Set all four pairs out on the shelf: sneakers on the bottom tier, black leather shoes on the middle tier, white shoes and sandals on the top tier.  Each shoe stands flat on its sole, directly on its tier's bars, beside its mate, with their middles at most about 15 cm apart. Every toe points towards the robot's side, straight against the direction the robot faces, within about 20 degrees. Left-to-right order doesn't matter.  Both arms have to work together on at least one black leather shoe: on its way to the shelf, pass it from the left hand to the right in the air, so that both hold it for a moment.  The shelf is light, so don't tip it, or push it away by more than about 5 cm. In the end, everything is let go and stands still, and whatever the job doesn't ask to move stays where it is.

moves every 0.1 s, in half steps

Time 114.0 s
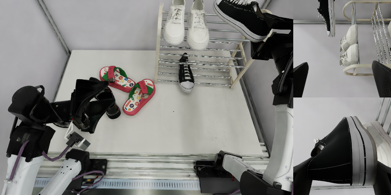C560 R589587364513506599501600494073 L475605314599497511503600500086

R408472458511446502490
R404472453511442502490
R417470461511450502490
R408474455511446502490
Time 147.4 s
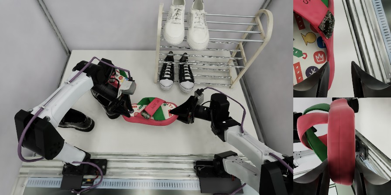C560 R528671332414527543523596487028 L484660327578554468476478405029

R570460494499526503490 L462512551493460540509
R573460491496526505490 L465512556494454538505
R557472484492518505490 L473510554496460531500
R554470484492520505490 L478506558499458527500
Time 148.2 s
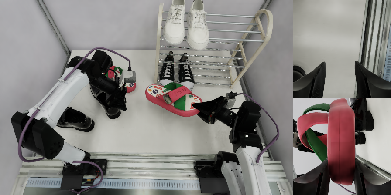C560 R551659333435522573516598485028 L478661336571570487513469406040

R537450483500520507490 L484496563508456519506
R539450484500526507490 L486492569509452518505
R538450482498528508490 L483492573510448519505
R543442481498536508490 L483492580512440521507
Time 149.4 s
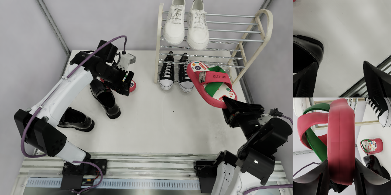C560 R575639329496520598505598480028 L474661356541587530577485438061

R552440495502550496490 L493498588521430517500
R546434496508544495490 L493498588523430516500
R549430501511544495490 L494500585523430516500
R552426506514542496490 L493500584525430517500
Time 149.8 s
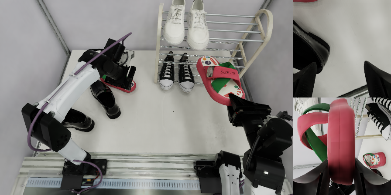C560 R577633327508518598506598481028 L474662362525588539590493457063

R553422511515542497490 L492500582525430517500
R551416512519540500490 L491502580528430517500
R547408510524540501490 L488502577528430517500
R538404506527534504490 L486504574529430519500
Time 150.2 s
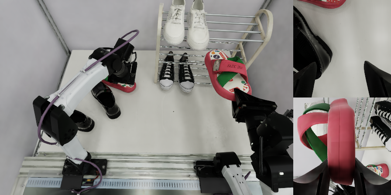C560 R579626329519515597509598483028 L474665370505587548599503485063

R538400506529534507490 L484504570529430519500
R538398506531536511490 L478508565529430519500
R536400507530534514490 L475510560530430521500
R528408513529528515490 L471512557532432520500
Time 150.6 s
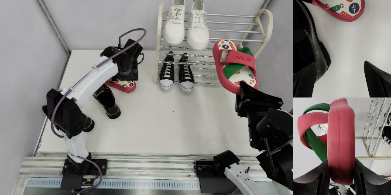C560 R581618330527509596508599489028 L473668375487584552599510508063

R525412517525526517490 L470510556535432520500
R525430512522522515490 L469512554536434519500
R516444506519514514490 L466510554539434520500
R509456499515508512490 L465512552539434520500
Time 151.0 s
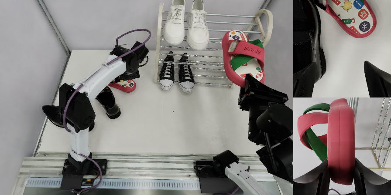C560 R584612333536504593505600494028 L471672381465578552591515538063

R505462497515504512490 L462514551542436520500
R503464498512502511490 L459516551543438522500
R502466499512502511490 L456516550546440522500
R502470499511502510490 L456516550547444524500
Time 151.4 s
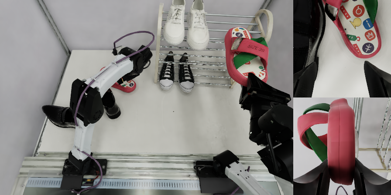C560 R584609332537502593502600497028 L468678385448570548577514562063

R500480500506500506490 L457514547549448523500
R498492501 L461504540541460523500
L464500536539468522500
R497504502 L465496535538476521500
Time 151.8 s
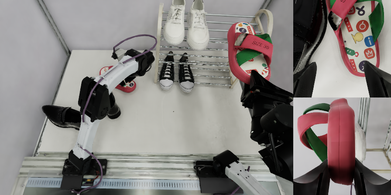C560 R584607332537500593500600500028 L466683389437563546564510576063

R498506501 L467498534535480520500
R498506501 L469498530529484519500
R498506501 L473504528525486520500
R498506501 L475510524520490520500
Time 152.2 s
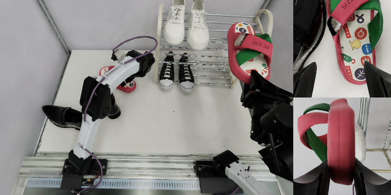C560 R584607332537500593500600500028 L465684390433559546560505580063

R498506501 L477508523520492520500
R498506501 L475506521520492520500
R500506500 L475506521520492520500
R500506500 L477506520519494518500
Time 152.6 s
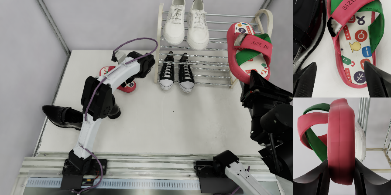C560 R584607332537500593500600500028 L464685390432557545558504582063

R500506500 L477504520517496518500
R500504500 L479500519515496519500
L480494520517498518500
L480492520517498518500
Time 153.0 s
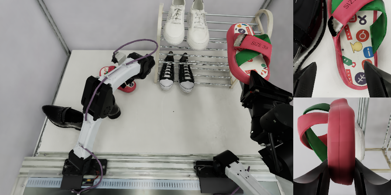C560 R584607332537501593500600499028 L464687390431557545557504582063

L480492520517498518500
L483492518515498516500
L484492515512498514500
L486492512508498512500
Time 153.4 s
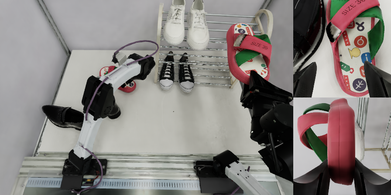C560 R584607332537501593500600499028 L463687392429552547556503583063

L490492507505500508500
L493492504504500507500
L495492503
L498494501
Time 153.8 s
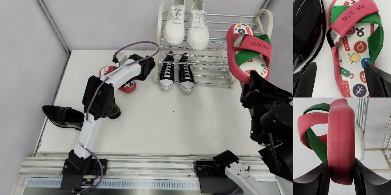C560 R584607332537501593500600499028 L462686393427548548556503583063

hold
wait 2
R502496506499502498490
R504494509495502496490
R505490526494504494490
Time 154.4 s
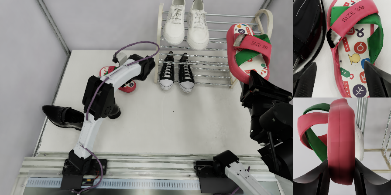C560 R584607333538502593500600498028 L462686393426547549556503583063

R504486536494506494490
R499488549495504496490
R493488555501504497490
R492480565504504499490
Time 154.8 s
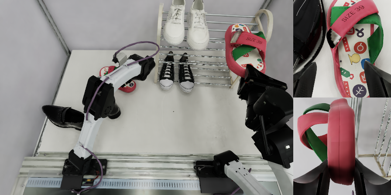C560 R584609341541508591503600491028 L462686393426547549556503583063

R495470573510506501490
R499466582513506501490
R499462587516506502490
R501456571516504502490
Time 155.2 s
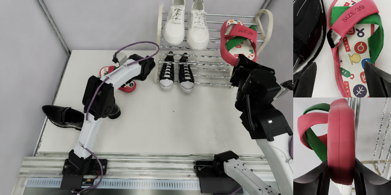C560 R583612356544511589503599487028 L462686393426547548556503583063

R502450568518504502490
R506446568520502501490
R509446576520502501490
R511448579520502501490 L499502498496500498500
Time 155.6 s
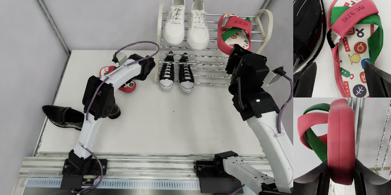C560 R584613369546512588503599486028 L462686393426547548556503583063

R509450583520500501490 L497506499493500500500
R508452574520500501490 L496508498488502500500
R509458573519498500490 L492516498483502504494
R512464573519498500490 L488528496474504508494
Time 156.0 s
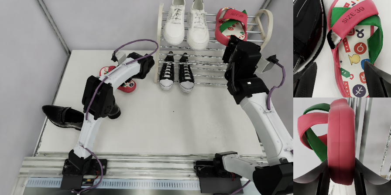C560 R585615383546512588502599486028 L461685393427549547556504583060

R510460548519498500490 L491530497476504506495
R506466532519500500490 L487538494469506508491
R501472516518498498490 L485542491464508507492
R501486509516500499490 L483544492461508506488
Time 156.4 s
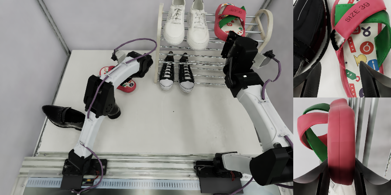C560 R586615389545509589501599489028 L459688394426553542557515581049

R502508506513500498490 L481548493461508506493
R498522501511502498490 L475554495466508503493
R493526500508500497490 L476556497469508501500
R492508498509500499490 L482546498477506498500
